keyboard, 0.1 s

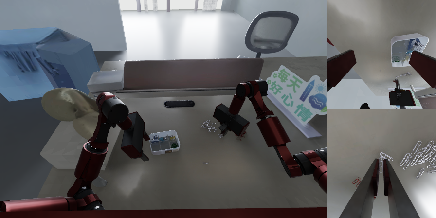R 318 681 501, 0 100 0, -59 0 81, 7. L -80 589 355, 34 94 0, -1 0 100, 92. Base. Head 0 45. Camera 717, -1 71 71, 100 1 0

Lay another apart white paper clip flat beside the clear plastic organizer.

R> a4 r1 s2 l1 x5 L> x1
